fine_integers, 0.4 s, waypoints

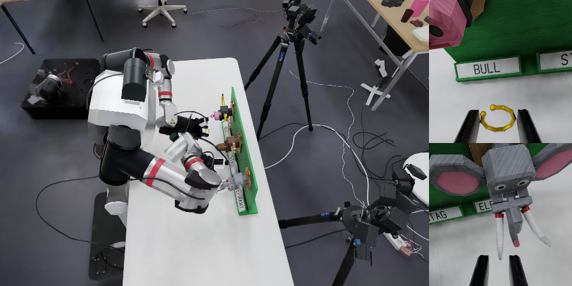R 292 -130 213, 49 -14 -86, -22 -97 3, 20. L 295 205 104, 81 8 -58, -2 -99 -15, 40. Camera 231 -695 1285, 7 57 -82, 99 -13 0
29170,-13036,21254,29318,-3197,8025,2027,29472,20501,10448,-26814,1261,-13661,3989

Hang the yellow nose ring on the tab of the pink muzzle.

29212,-13058,21171,29347,-3167,8005,2045,30842,23589,13654,-23703,6478,-14265,0
